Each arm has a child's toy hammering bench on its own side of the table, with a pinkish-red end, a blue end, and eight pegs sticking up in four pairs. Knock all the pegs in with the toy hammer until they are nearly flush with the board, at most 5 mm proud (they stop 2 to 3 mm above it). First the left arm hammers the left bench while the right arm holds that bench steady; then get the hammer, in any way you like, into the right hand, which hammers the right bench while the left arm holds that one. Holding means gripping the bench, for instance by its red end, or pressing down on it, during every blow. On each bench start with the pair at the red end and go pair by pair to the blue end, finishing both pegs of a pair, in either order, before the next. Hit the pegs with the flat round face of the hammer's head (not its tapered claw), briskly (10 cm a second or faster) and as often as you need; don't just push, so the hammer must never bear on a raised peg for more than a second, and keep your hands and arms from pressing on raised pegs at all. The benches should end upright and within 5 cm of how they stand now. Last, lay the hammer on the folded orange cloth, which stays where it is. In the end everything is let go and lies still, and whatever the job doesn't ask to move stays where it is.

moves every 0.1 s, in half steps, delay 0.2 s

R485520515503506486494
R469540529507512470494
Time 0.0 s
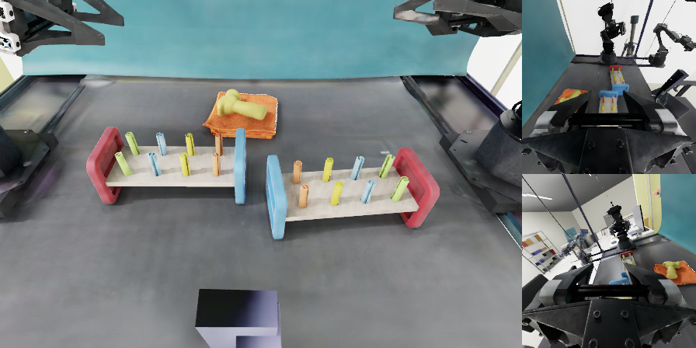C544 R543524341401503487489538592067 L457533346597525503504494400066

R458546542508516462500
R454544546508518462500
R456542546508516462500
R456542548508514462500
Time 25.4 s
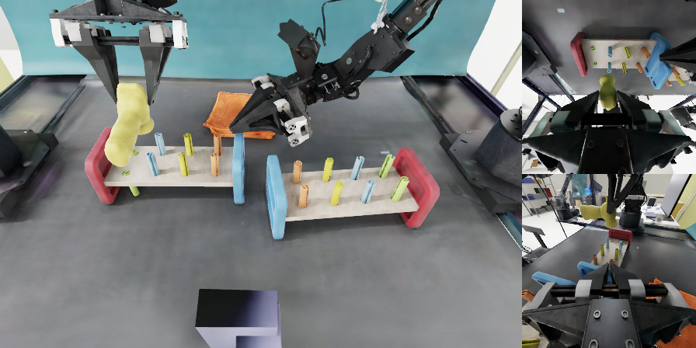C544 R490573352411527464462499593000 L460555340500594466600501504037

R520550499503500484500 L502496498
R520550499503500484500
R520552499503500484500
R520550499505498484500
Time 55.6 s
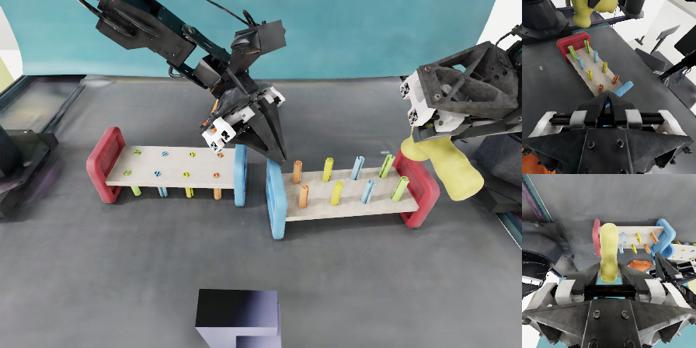C544 R554556323494590543401499489037 L511575334566558451449486415000

L482558501503502514500
L482558501503502514500
L482556501501502512500
L480558501501502514500
L482518501503502514500
L482480501503502514500
L484484501504504510500
L490490500
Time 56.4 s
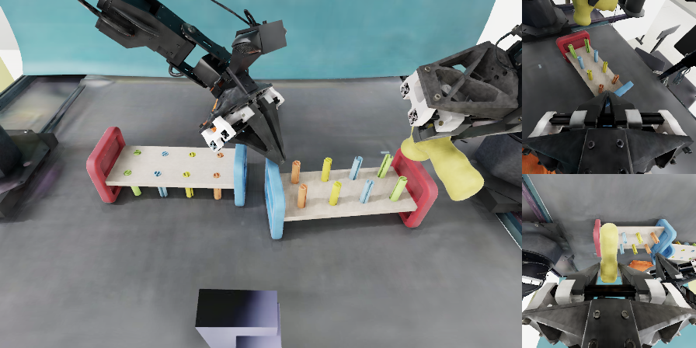C544 R554556323494590543401499489037 L510575334564560452450484415000

L496500500
L498506502
L494522502
L494530502
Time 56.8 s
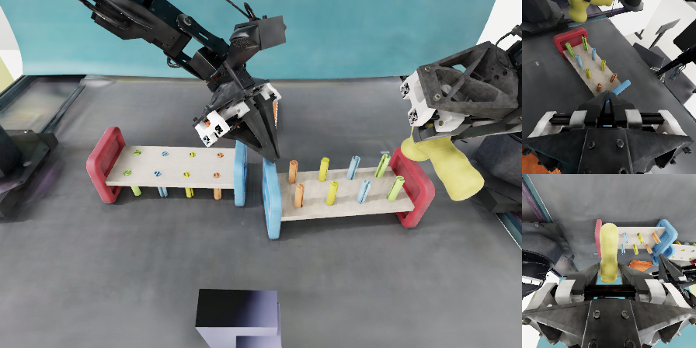C544 R554556323494590543401499489037 L508574334561563451449484416000

L494536502
L492540502
L490546502500498506500
L488550501500500508500
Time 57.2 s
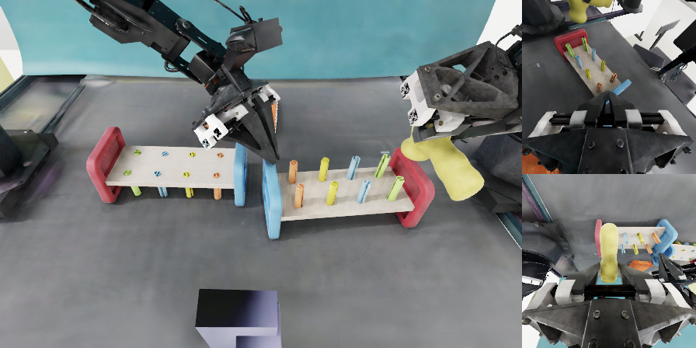C544 R554556323494590543401499489037 L509575333563561451449485416000

L484554501500500510500
L482558501500500510500
L480560501500500510500
L480560501501502512500
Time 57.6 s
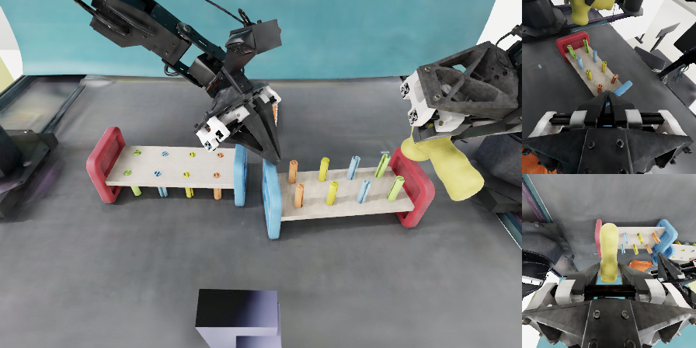C544 R554556323494590543401499489037 L509575334565559451449486415000

L478558501501502514500
L478558501501502516500
L478558501501502516500
L478558501501502514500
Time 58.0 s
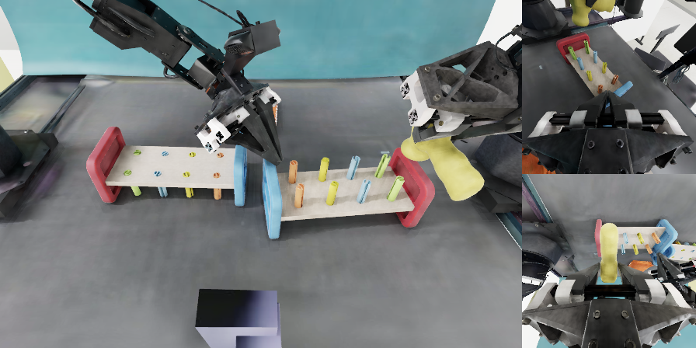C544 R554556323494590543401499489037 L510575334566557451449486415000

L476560501503502514500
L478558501503502514500
L478558501501502514500
R492526502500498502490 L478558501501502514500
R488556501 L478558501501502514500
R490578502 L478556501501502514500
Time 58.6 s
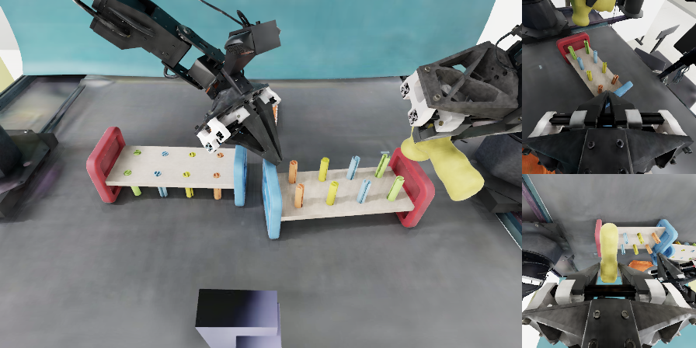C544 R554556323494590542401498488037 L510575334566557451449486415000

R494586504 L478556501501502514500
R498588506 L478556501501502514500
R500588506 L478556501501502514500
R500592506 L478558501501502514500
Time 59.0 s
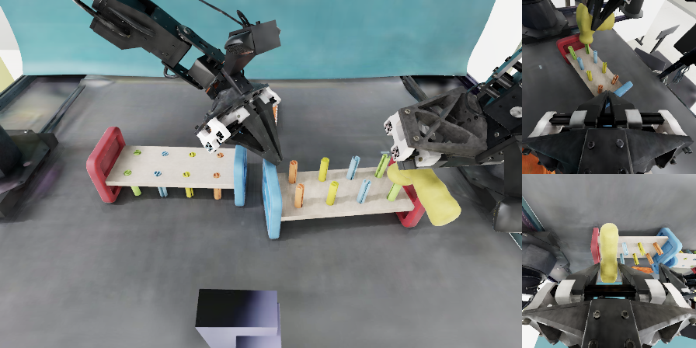C544 R553568323492591541401497487037 L510575334566557451449486415000

R502568508 L478556501501502514500
R502542508 L478556501501502514500
R502488508 L478558501503502514500
R504438508 L478558501503502514500
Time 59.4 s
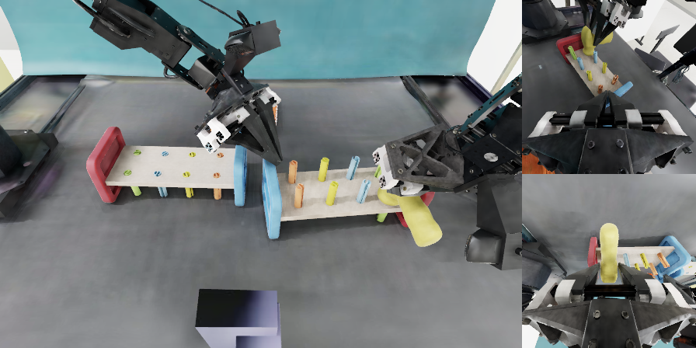C544 R552577322490591541401495487037 L510575333566557451449486415000

R501404532 L478556501501502514500
R494382546 L478556501501502514500
R489416566 L478556501501502514500
R489452576 L478556501501502514500
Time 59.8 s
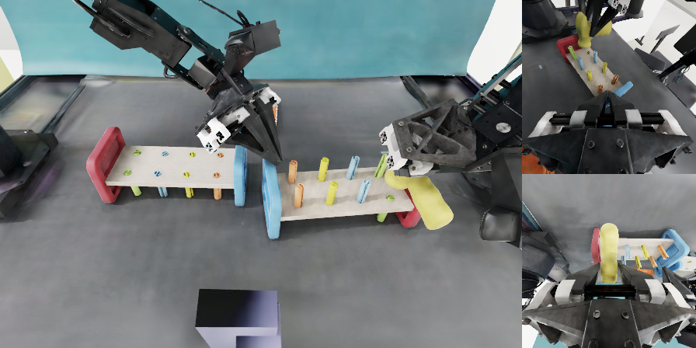C544 R553568325493590543401499487037 L510575334566557451449486415000

R490510554 L478556501501502514500
R497554528 L478556501501502514500
R500578506 L478556501501502514500
R500586502 L478556501501502514500
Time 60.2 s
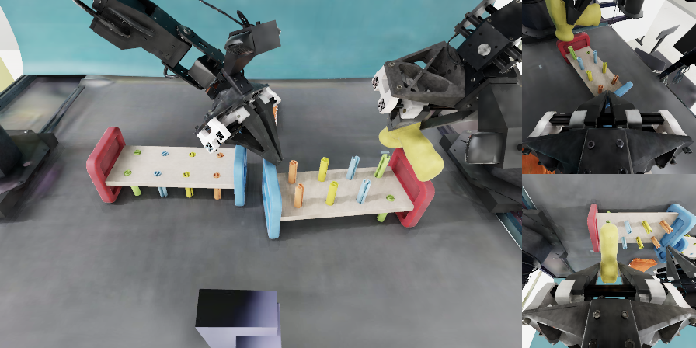C544 R551562336493591542401497489037 L510575334566557451449486415000

R500588502 L478556501501502514500
R502592502 L478556501501502514500
R504568504 L478556501501502514500
R506542504 L478556501501502514500
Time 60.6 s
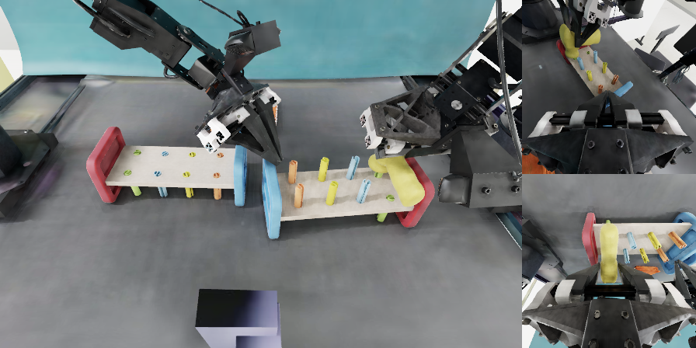C544 R551575336492591541401496488037 L510575334566557451449486415000

R506488504 L478556501501502514500
R506438504 L478556501501502514500
R493402486 L478556501501502514500
R471382467 L478556501501502514500
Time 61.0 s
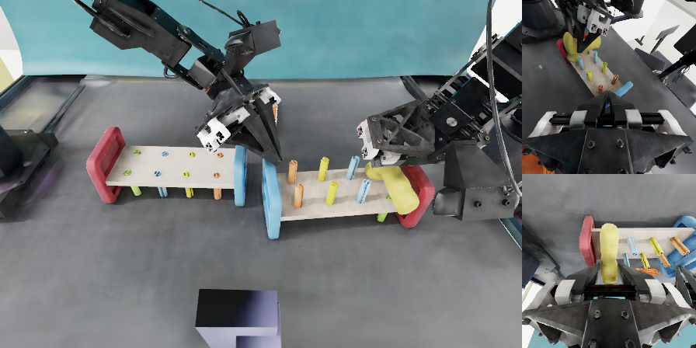C544 R551576336491590542401496487038 L510575334566557451449486415000

R464422454 L478556501501502514500
R466462450 L478556501501502514500
R472490459 L478556501501502514500
R470480457 L478556501501502514500
